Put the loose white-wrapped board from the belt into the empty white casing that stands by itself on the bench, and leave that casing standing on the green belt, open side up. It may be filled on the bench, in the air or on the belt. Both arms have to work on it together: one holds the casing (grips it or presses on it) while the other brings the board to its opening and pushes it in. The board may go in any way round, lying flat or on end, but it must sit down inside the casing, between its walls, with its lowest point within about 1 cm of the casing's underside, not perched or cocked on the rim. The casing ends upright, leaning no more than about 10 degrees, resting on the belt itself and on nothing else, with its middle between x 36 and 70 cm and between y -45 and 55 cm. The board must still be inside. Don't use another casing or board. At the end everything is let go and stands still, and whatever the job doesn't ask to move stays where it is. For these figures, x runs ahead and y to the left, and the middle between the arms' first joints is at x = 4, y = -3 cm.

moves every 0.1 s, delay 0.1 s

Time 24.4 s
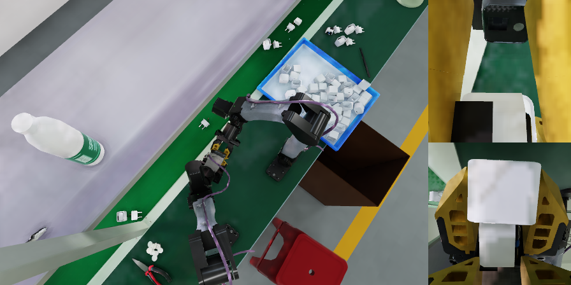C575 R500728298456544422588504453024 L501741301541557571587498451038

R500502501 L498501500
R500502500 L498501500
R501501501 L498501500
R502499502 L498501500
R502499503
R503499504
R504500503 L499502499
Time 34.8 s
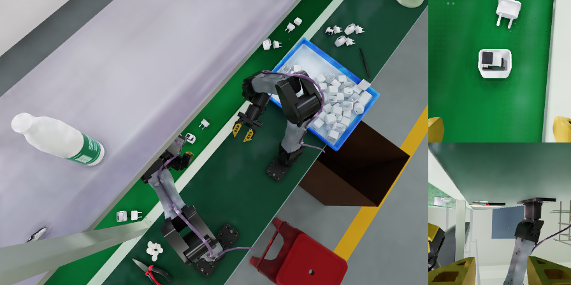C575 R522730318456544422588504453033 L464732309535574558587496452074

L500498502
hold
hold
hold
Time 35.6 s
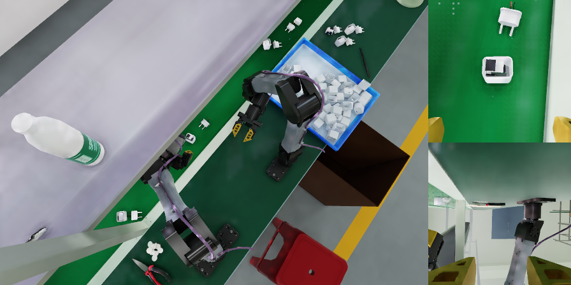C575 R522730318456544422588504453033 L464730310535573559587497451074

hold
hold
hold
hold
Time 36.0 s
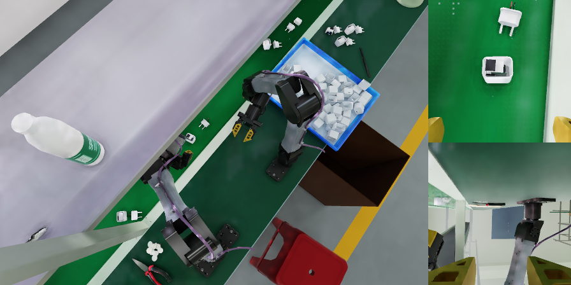C575 R522730318456544422588504453033 L464730310535573559587497451074

hold
hold
hold
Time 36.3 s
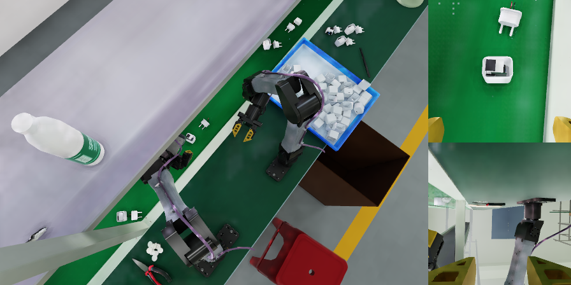C575 R522730318456544422588504453033 L464730310535573559587497452074

hold
hold
hold
hold
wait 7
done
